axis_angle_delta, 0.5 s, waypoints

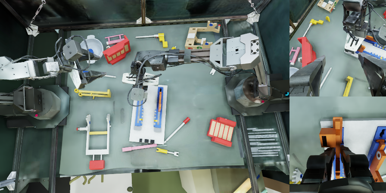R 41 30 45, -28 4 -96, -16 -99 1, 8. L 87 170 241, 28 -78 -56, -93 -35 2, 63. Camera -204 20 861, 26 -1 -97, -6 -100 -1

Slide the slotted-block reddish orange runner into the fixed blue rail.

right position: 2.5 0.0 0.1; rotation: 0.78 -0.32 -0.53 0.8; gripper: 0.0
left position: 0.0 0.0 0.0; rotation: -0.65 0.67 0.36 0.1; gripper: 6.3
